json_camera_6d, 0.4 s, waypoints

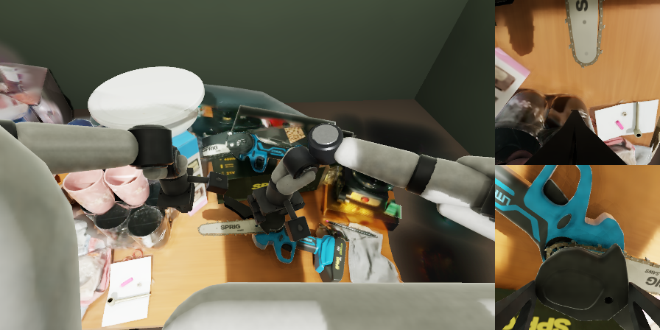R 60 128 621, -11 66 74, -92 22 -34, 76. L -151 106 583, 0 70 71, 7 71 -70, 0. Base. Camera 655, 0 -70 -72
{"right": {"position": [0.060, 0.128, 0.621], "rotation": [0.385, 0.718, -0.581, -0.916, 0.220, -0.335], "gripper": 0.076}, "left": {"position": [-0.151, 0.106, 0.583], "rotation": [0.997, -0.053, 0.050, 0.073, 0.710, -0.700], "gripper": 0.000}, "base": [0.000, 0.000, 0.000]}

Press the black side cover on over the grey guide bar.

{"right": {"position": [0.059, 0.133, 0.624], "rotation": [0.385, 0.718, -0.581, -0.916, 0.220, -0.335], "gripper": 0.035}, "left": {"position": [-0.151, 0.106, 0.583], "rotation": [0.998, -0.050, 0.048, 0.069, 0.714, -0.697], "gripper": 0.000}, "base": [0.000, 0.000, 0.000]}
